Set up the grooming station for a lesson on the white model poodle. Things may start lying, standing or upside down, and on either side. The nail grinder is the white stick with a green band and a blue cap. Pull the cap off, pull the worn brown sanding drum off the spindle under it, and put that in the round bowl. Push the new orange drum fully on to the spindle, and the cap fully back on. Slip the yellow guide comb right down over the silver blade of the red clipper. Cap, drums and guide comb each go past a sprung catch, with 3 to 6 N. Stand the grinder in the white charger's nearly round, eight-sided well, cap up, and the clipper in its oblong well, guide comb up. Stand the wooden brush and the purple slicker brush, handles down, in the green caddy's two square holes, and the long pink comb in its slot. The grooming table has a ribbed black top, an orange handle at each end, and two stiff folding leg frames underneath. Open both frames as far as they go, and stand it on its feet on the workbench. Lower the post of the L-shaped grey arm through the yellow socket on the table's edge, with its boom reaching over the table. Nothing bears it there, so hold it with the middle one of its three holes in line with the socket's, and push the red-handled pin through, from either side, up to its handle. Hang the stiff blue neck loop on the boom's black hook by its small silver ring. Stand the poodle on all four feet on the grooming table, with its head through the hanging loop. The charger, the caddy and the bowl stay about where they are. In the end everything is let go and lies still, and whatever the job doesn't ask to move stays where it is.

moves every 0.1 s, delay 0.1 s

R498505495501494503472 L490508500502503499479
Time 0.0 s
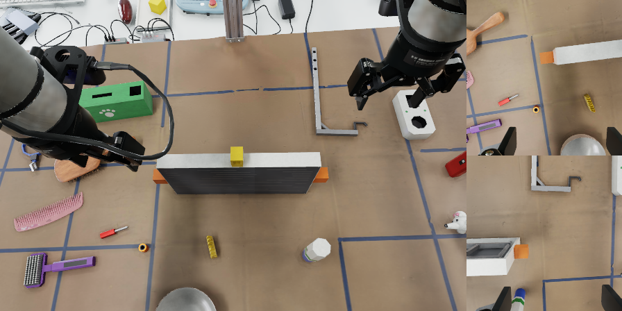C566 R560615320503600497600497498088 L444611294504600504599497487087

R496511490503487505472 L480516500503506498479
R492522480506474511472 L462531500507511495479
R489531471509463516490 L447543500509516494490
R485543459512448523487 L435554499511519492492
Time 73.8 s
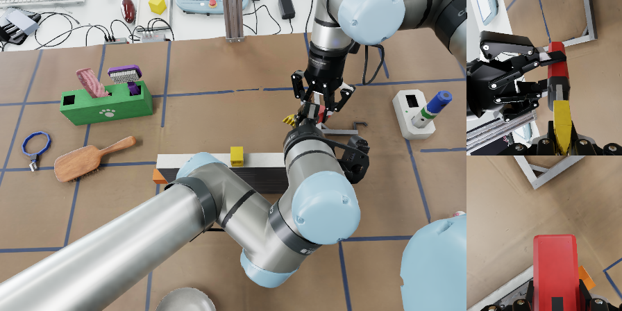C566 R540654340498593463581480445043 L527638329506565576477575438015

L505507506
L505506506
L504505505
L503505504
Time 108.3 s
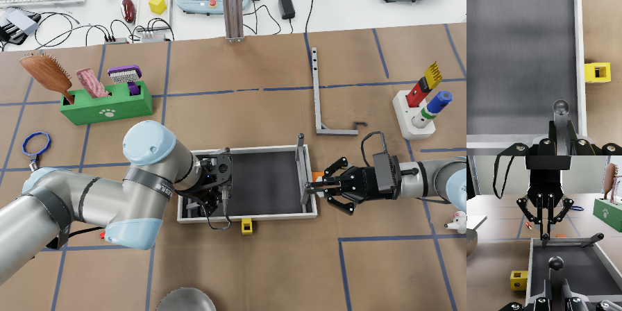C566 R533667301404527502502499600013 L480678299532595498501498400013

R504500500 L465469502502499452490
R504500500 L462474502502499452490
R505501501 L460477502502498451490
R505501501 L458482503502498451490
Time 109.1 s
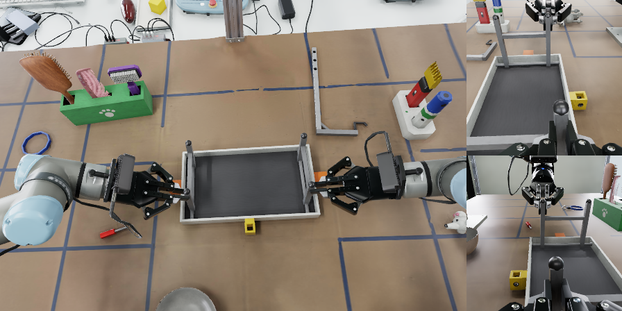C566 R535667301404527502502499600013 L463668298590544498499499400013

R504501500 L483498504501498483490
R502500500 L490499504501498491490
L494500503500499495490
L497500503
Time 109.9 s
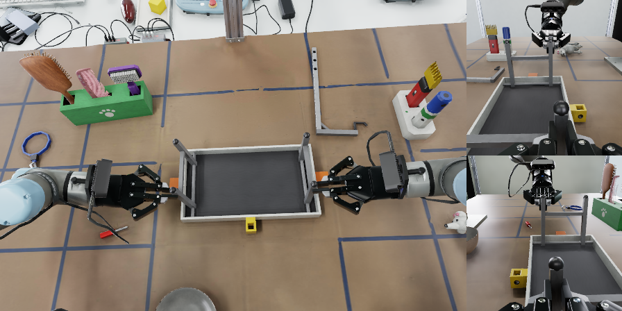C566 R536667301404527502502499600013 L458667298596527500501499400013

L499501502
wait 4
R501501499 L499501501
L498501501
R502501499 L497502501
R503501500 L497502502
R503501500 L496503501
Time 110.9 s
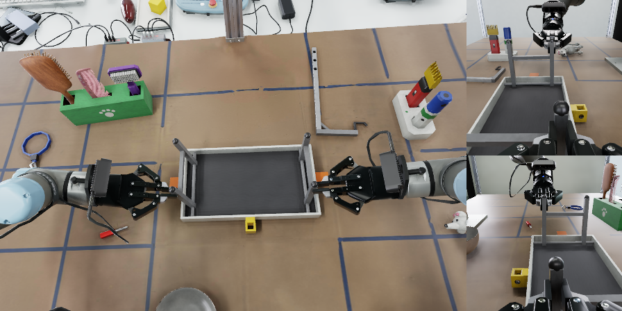C566 R536667301404527502502499600013 L457667299597526501501499400013

R503501500 L496503501
R503500500 L497502501
R503500500 L497502501
R503500500 L497501501
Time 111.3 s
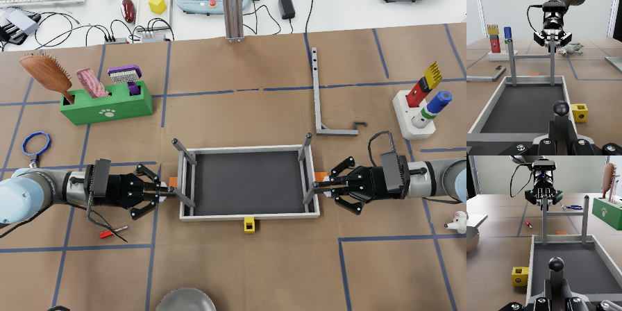C566 R537667301404527502502499600013 L456668299597526501501499400013

R504500500 L496501501
R504501500 L496501500
R504501500 L496501500
R504501500 L496501500
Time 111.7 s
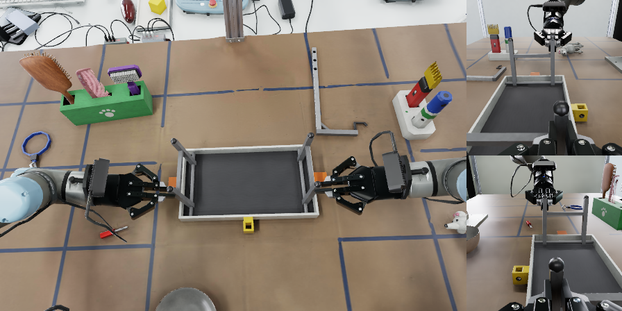C566 R538667301404527502502499600013 L456668299597526501501499400013

R503501500 L496501500
R504500500 L496501500
R504500500 L496501500
R503500500 L497501500
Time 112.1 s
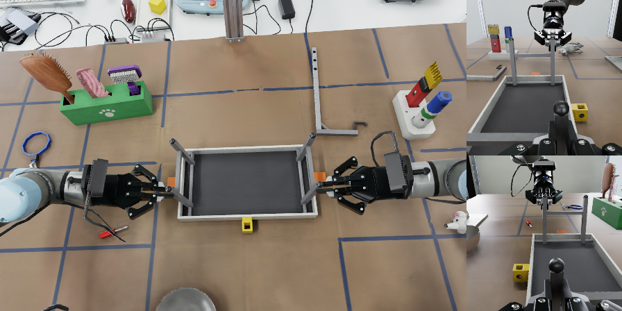C566 R539667301404527502502499600013 L455668299597526501501499400013

R503500500 L497501500
R503501500 L497501500
R503501500 L497501500
R503501500 L496500500
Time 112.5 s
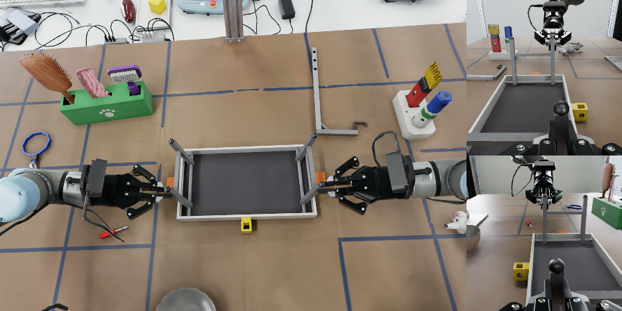C566 R539667301404527502502499600013 L454668299597526501501499400013

R503500500 L496500500
R503500500 L497500500
R503500500 L496500501
R500500500 L500500500
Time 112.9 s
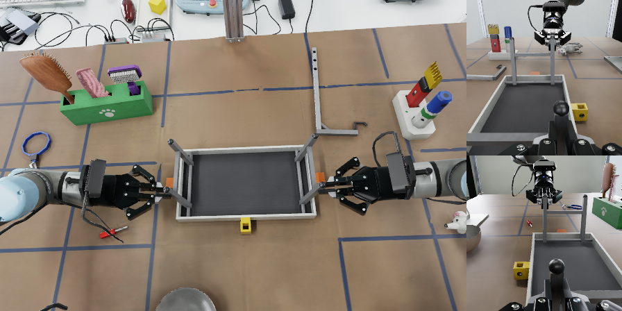C566 R539667301404527502502499600013 L454668299597526500501499400013

hold
R499500500 L501500500
R498500500 L502500500
R497500500 L503500500
R496500500 L504500500
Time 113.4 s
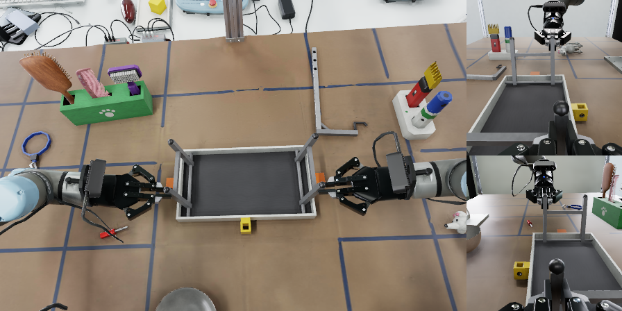C566 R540667301404527502502499600013 L454668299597526501501499400013

R496500500 L504500500
R496500499 L503499499
R497500499 L503499499
R498499499 L502499499
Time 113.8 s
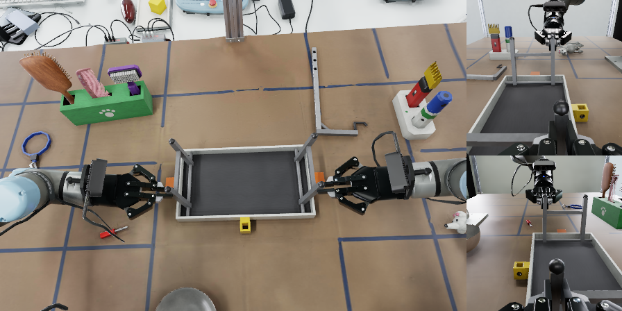C566 R539667301404527502502499600013 L454668299597526501501499400013

R498499499 L502499499
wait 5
L499500499500500498490
L498501500
L496501500500500496490
L495502500499500495490
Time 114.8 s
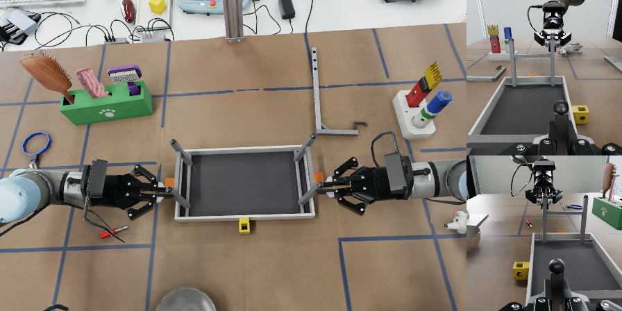C566 R538667301404527502502499600013 L455668299597526501501499400013

L494502501499500495490
L494502501499500495490
L494501501500500496490
L494501501
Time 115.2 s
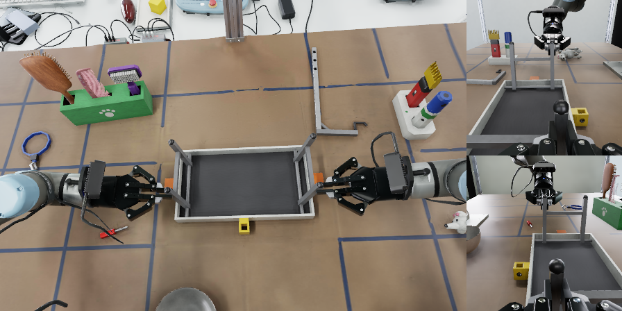C566 R538667300404527502502499600013 L454668299598522500501499400013

L495501501
L495501501
L495501501
L495501501
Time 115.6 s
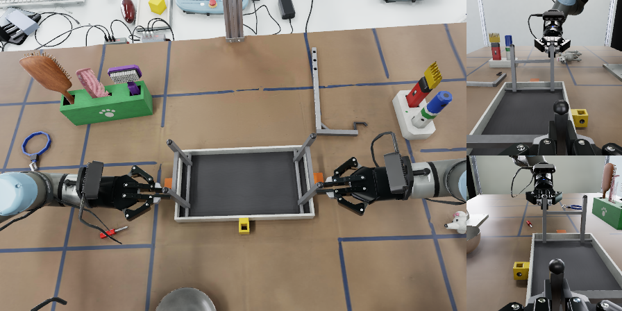C566 R538667300404527502502499600013 L453668299598520500501499400013

L495501501
L495501501
L494501501
L500500500
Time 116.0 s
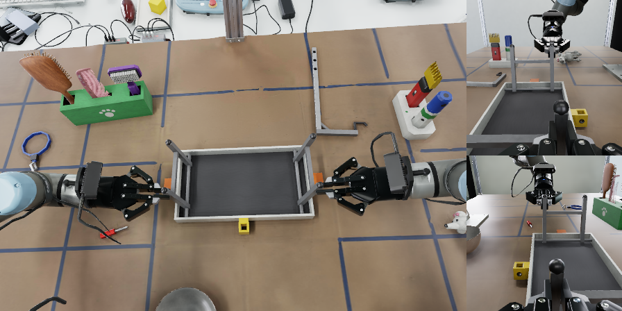C566 R538667300404527502502499600013 L452668299598520500500499400013

hold
R502501501
R502501501
hold
hold
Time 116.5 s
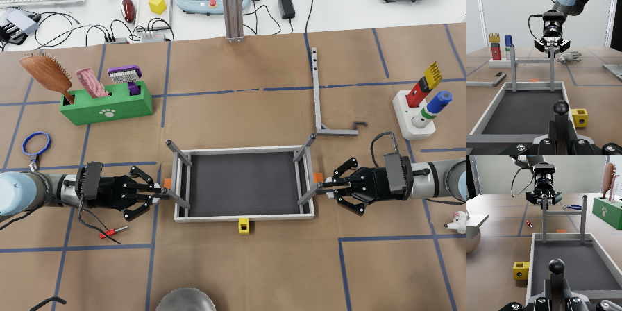C566 R538667300404527502502499600013 L453668299598520500501499400013

hold
R501502501 L499501500
R501503500 L499503500
R501503500500500500521 L499503500500500500521
R501503500500500500521 L499503500500500500521
R511500500500500500521 L485500500500500500521
R521496500500500500521 L472497500500500500521
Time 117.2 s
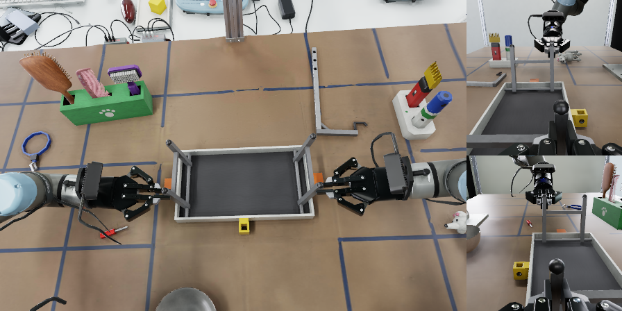C566 R539668301404527502502499600022 L453668299598520501501499400019

R530504504499499499536 L462514511500500503538
R538512510499499499524 L457531522500500506524
R536532520499498497524 L460554534500500509524
R533550528499498496524 L463572543500500512524
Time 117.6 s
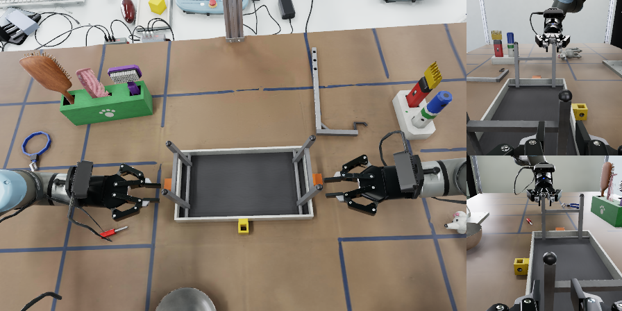C566 R545668302404528502502499600041 L445670301598522501501500400040

R528563534499498495510 L470572542500500512511
R524570536499498495500 L476567538500500511500
R519563532499498495500 L484548527500500508500
R514555527499498496500 L490532517500500505500
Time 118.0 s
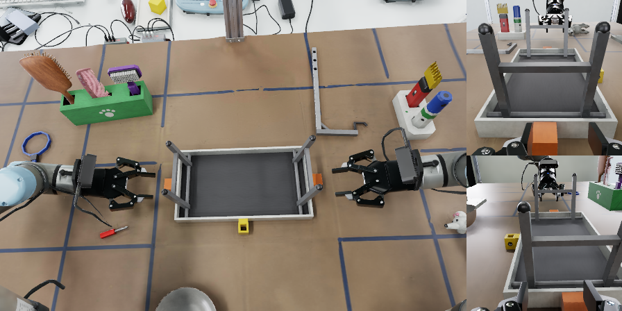C566 R552681309405531500500500600058 L438686310595531501501500400058

R509538519499498497500 L495518509
R506524512 L497510504
R503514506 L498506502
R501507503 L499504501
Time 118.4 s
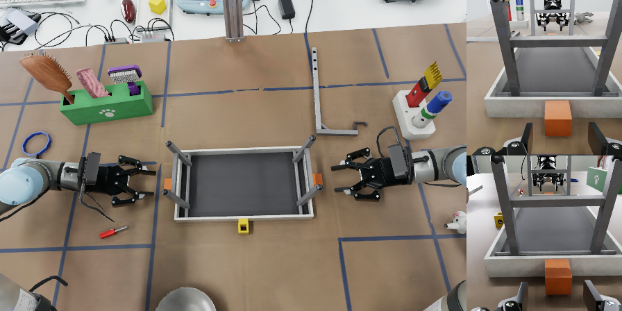C566 R554691314406534499499500600058 L436692314594534501501500400057

R501504501 L499503500
R500503500
hold
hold
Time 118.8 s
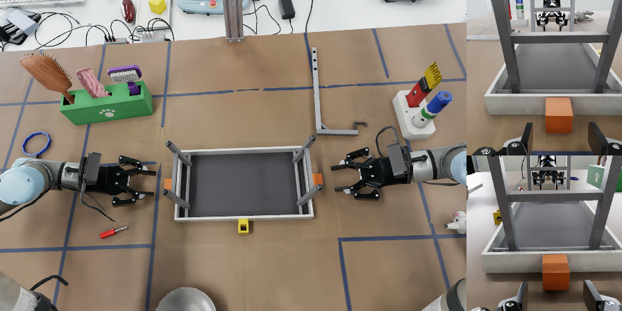C566 R555693315406534498498501600058 L436693314594534501501500400057

hold
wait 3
R490502501 L509503500
R480505502500501500500 L518506500
R473507502 L526509500
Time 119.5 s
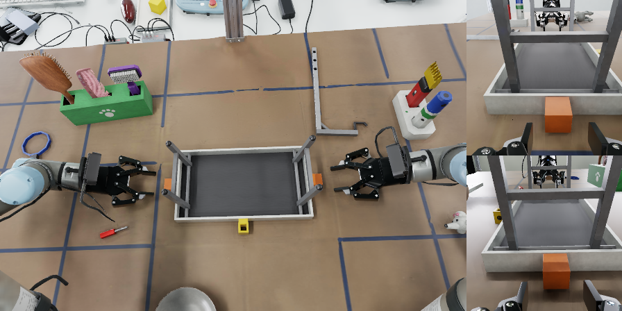C566 R554693315406534498498501600058 L436693314594534501501500400057

R469509501 L530511500500500501500
R469510500 L530512500
R470510500 L529511500
R478508500 L522509500
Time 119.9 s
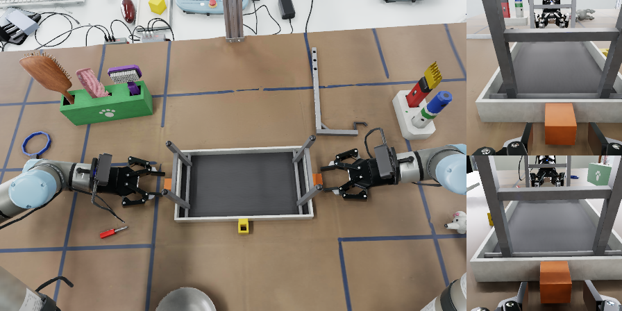C566 R547695315406534499499501600058 L442695314594535501501500400057

R485505500 L515506499
R492502500500501501460 L509503499500500500460
R496500499500501501460 L505501499500500500460
R498500499500500500460 L503500500500500500460
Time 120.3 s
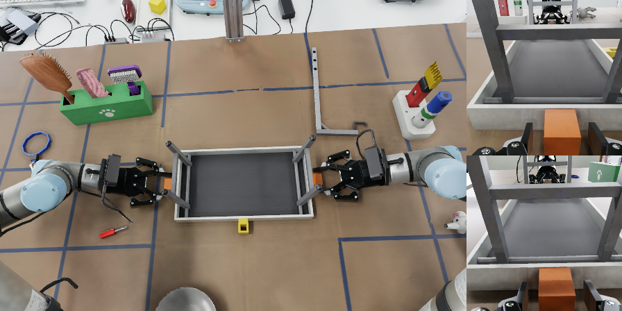C566 R543696315406534499499501600058 L446697314594535501501500400057

hold
R499500500500500500460 L501500500500500500460
R499500500500500500467 L501500500500500500466
R499500500500500500466 L501500500500500500466
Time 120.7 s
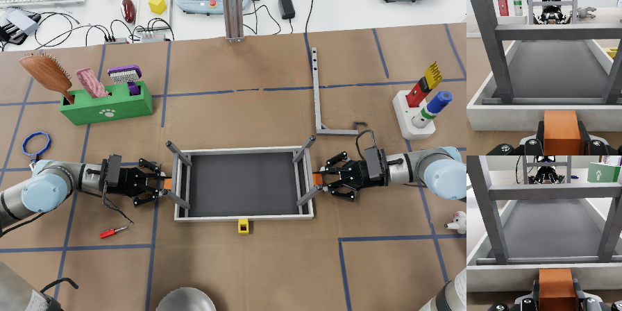C566 R543696315406534499499501600034 L447697314594535501501500400033

R499495500500500500466 L501495500500500500466
R499490500 L502491500
R499483500500500501490 L502483500500500498490
R499476499500500502490 L502477500
R499469499494500505490 L502470500494500495490
